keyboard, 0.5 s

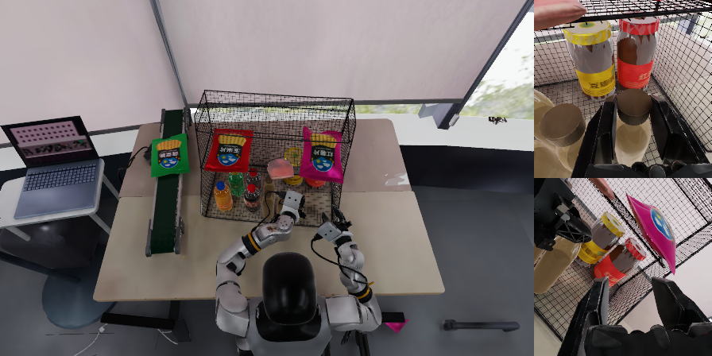R 190 927 483, -25 14 96, 66 -70 27, 37. L 99 968 566, 36 29 89, 93 -1 -37, 26. Camera 1129, -1 83 55, 100 1 0

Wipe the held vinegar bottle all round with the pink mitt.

L> d1 z18
